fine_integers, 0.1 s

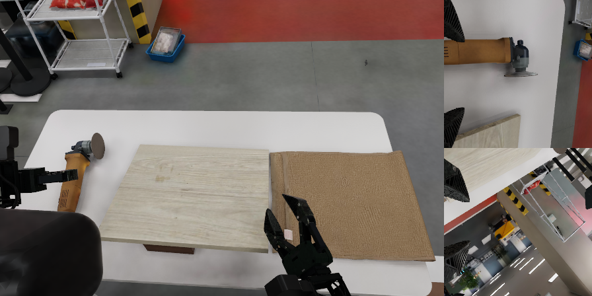R 367 -260 203, 92 40 -5, 29 -56 77, 55. L 474 315 129, 63 -11 -77, -1 -99 14, 86. Camera 17 -207 886, 59 10 -80, 7 -100 -7
36681,-26034,20275,16498,12509,19105,5492,47361,31488,12874,28303,641,10076,8563

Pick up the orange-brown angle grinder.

35928,-26565,18999,14947,14206,18919,5493,48005,34046,11721,28987,946,7969,8528
